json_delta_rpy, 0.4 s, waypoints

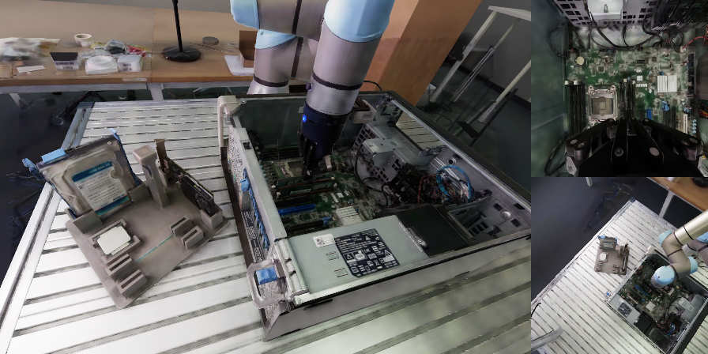R 391 -38 69, -1 5 -100, 100 -1 -1, 2. Camera 688 -268 414, -64 28 -72, 29 95 12

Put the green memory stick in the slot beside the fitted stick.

{"arm": {"position": {"x": 0.1, "y": -2.1, "z": -3.4}, "rotation": {"roll": -1.4, "pitch": 0.1, "yaw": 0.5}, "grip": 0.00}}
